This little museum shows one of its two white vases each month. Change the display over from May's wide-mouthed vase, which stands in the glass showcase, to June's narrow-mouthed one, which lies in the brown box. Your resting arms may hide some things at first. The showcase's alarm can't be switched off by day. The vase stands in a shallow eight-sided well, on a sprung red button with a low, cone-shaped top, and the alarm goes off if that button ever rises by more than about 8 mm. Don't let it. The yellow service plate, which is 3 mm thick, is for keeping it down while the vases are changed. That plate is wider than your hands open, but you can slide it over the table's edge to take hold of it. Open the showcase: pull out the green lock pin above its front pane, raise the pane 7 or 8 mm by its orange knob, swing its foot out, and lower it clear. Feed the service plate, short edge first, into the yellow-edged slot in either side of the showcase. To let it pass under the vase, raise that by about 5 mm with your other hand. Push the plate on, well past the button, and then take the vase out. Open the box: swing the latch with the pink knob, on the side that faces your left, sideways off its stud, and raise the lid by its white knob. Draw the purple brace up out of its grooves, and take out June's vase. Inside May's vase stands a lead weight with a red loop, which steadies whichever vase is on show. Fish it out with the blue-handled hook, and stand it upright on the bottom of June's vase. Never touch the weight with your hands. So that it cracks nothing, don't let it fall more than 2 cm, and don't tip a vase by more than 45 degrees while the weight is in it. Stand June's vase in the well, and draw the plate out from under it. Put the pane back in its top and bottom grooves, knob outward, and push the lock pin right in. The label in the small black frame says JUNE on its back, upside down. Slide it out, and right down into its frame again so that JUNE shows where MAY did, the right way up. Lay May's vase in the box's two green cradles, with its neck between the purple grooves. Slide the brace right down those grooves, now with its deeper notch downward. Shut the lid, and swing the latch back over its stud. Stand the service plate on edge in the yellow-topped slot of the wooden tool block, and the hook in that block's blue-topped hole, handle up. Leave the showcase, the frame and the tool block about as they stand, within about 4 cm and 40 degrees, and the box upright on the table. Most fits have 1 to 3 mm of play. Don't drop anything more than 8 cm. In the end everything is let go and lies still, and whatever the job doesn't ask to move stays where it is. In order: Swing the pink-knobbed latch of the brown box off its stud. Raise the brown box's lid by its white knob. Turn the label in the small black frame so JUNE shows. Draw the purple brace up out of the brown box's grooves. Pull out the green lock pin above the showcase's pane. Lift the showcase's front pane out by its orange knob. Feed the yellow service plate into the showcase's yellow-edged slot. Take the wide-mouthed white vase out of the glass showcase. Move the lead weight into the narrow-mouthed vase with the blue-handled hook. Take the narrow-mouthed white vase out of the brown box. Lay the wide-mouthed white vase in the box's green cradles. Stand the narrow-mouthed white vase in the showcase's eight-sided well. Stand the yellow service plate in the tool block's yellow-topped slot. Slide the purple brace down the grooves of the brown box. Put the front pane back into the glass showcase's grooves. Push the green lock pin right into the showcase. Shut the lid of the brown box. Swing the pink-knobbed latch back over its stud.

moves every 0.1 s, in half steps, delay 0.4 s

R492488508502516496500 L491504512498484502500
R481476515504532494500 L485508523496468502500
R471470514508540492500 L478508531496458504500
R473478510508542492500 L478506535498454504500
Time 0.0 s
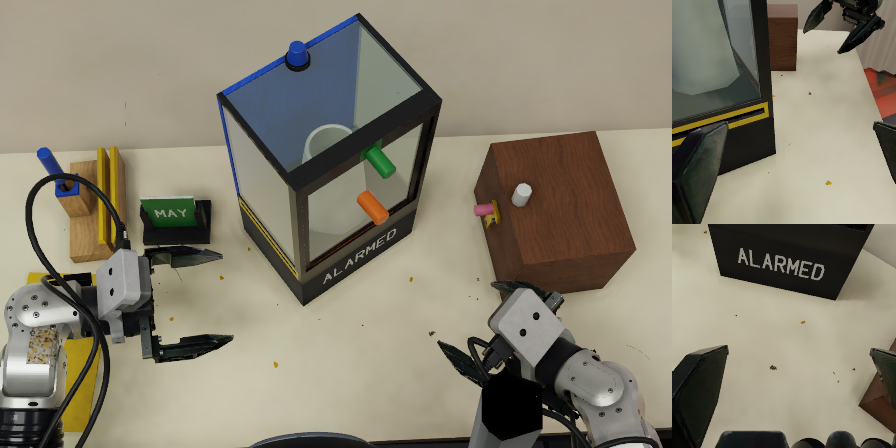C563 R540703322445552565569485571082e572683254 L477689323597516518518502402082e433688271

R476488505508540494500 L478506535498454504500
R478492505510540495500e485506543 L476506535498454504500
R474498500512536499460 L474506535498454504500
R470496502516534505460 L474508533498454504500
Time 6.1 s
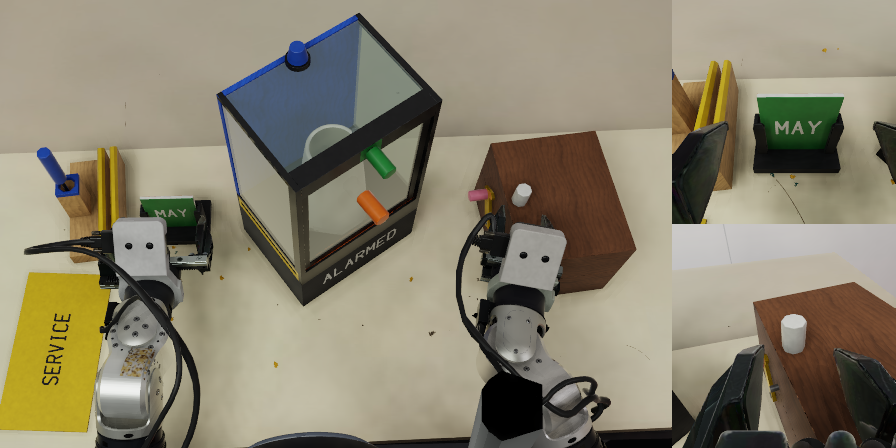C563 R552693347524523594597498475039e561692270 L456700354498533595600502501082e454700272

R503504516 L501506520
R504508532 L500512538
R510514543 L499520552
R514516543498502496500 L501522554498502498500
R510514527 L500516536
R507510512 L497510516
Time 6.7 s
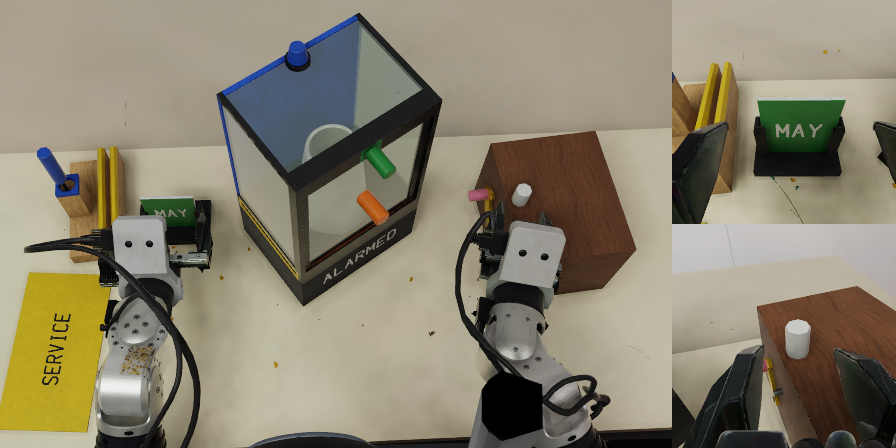C563 R551693349523522595597499476039e561692271 L456700355498532595600502502082e454700273

R504504502498502500460 L498502504500500502460
R502502502500502500460 L500496502500500502460
R502502500500502500475 L500498502500500502460
R502502500500502500483 L500498502500500500460
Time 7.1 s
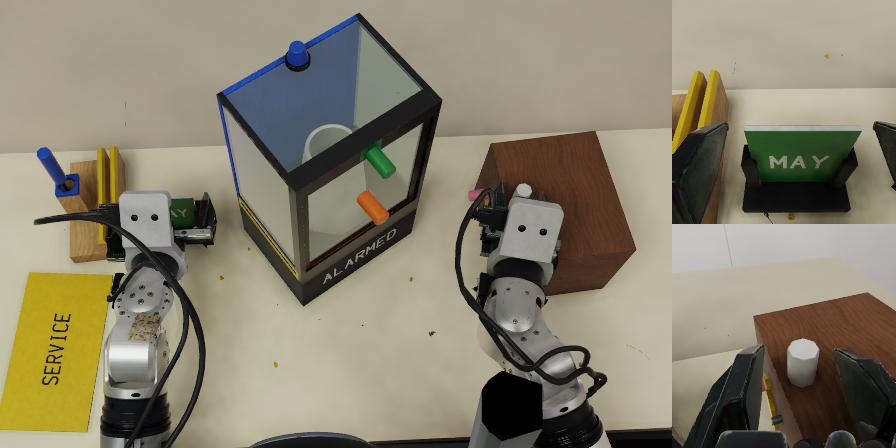C563 R552694355524522595597498476039e560691275 L456703363499533594600501501082e455698278

R502502500500502500483 L500498502500500500460
R502502500500500500483 L500498502500500500460
hold
hold
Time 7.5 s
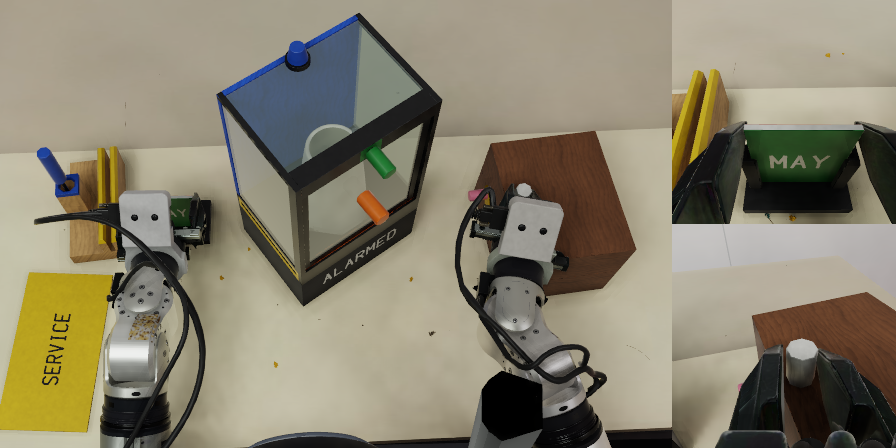C563 R553695355524522594597497476017e560691275 L456704363499533594600501501059e455698278

hold
hold
R512488501497500516490
R524476503494500532490
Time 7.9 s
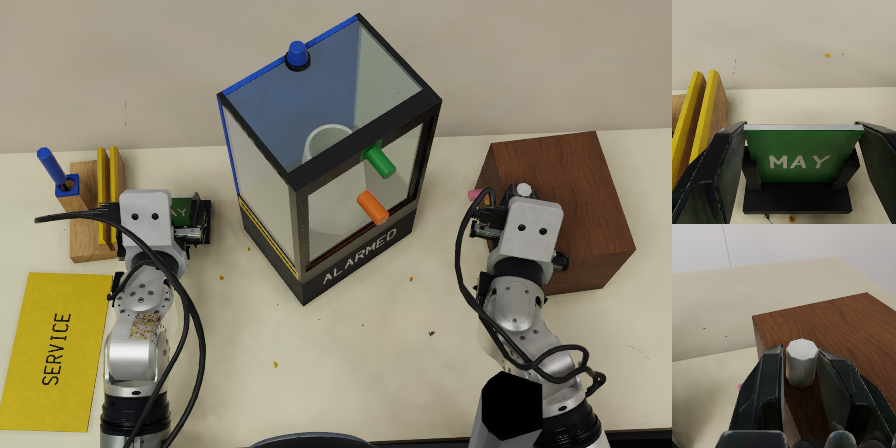C563 R553695355524522594597498476017e560691275 L456703363499533594600501501059e455698278

R534466504491500544490
R536466504491498546490
R538468504491498548490
R540470502491498548490
R538476502491498546490
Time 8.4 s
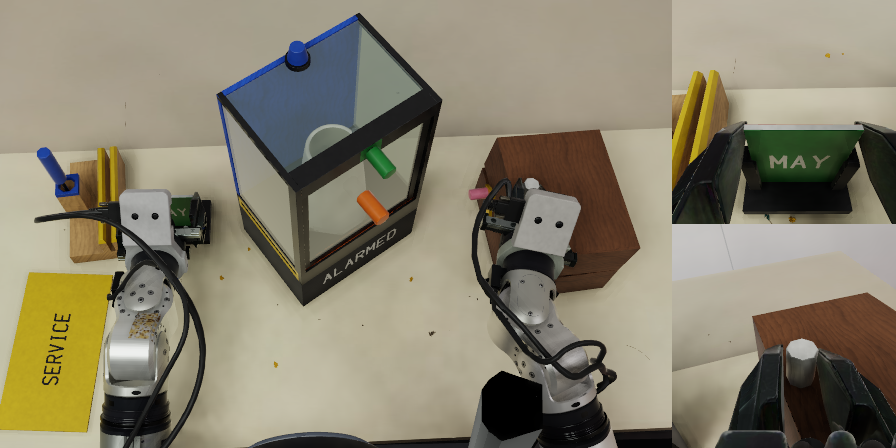C563 R554692356522526594597508476017e561690276 L456704363499533594600501501059e455698278

R532482502492498540490
R528486502494498532490
R514494499495498520490
R510496499495498516490
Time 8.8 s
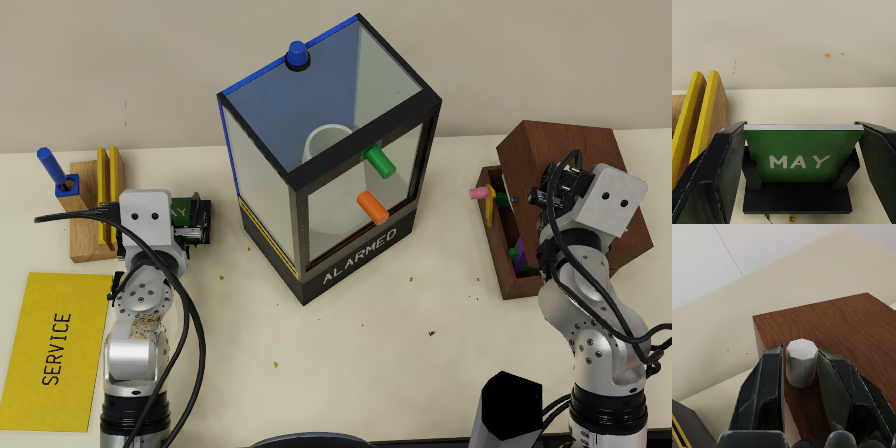C563 R559685357513534593591533475017e563687280 L456703363499533594600501501059e455698278

R510498499495498514490
R512496501497498516490
R512496501497498516490
R512498501495498516490
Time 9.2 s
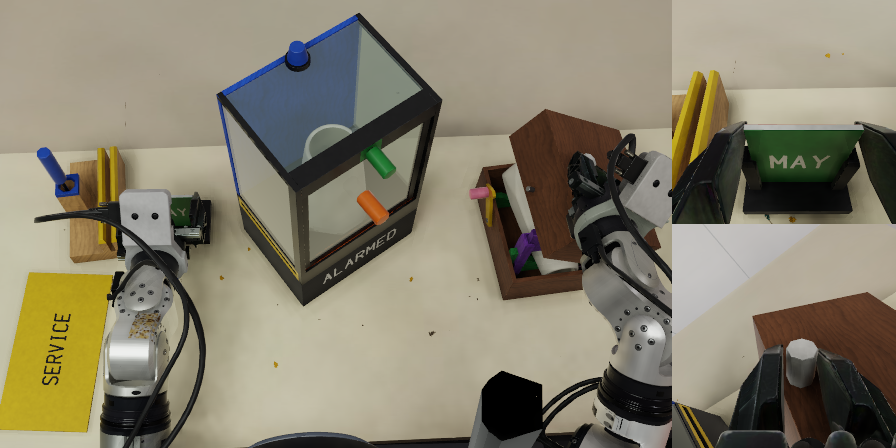C563 R563682357507538592584547474017e564683282 L456703363499533594600501501059e455698278

R512498501495498516490
R506500498495498510490
hold
R494502498
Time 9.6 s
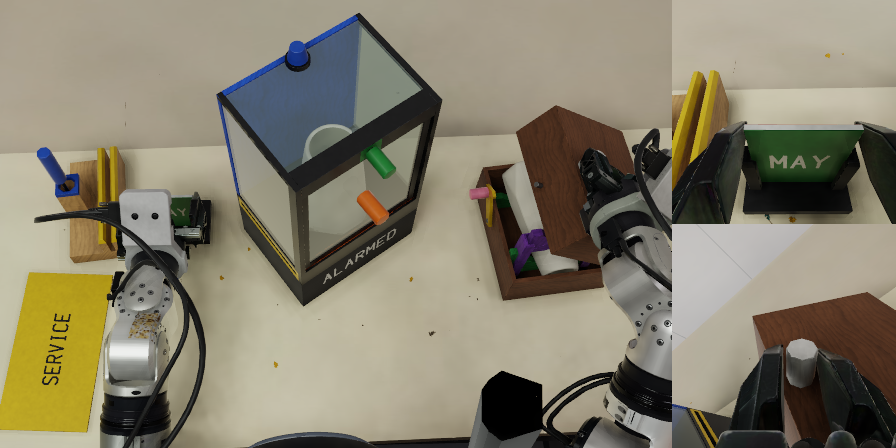C563 R565681357504540592580553473017e565682283 L456703363499533594600501501059e455698278

R494502498498498500517
R494502498498498500517
R494500500500496500514
R494494502
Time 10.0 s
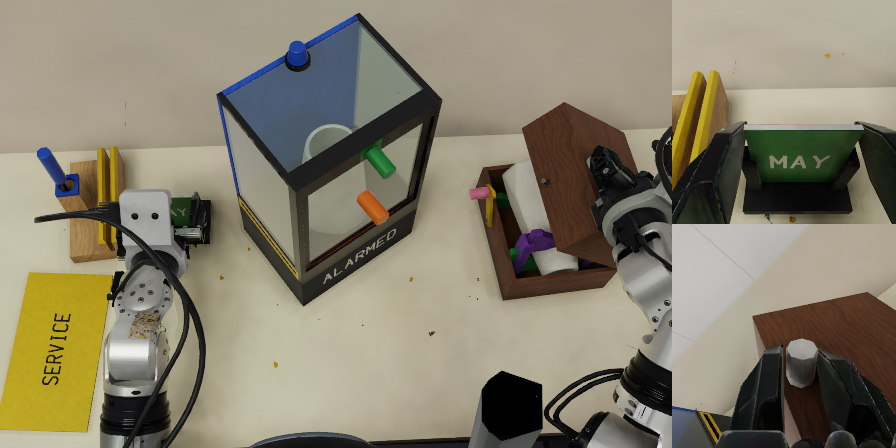C563 R567680357502541591577558472017e566680283 L456703363499533594600501501059e455698278

R496496502
R500496500
hold
hold
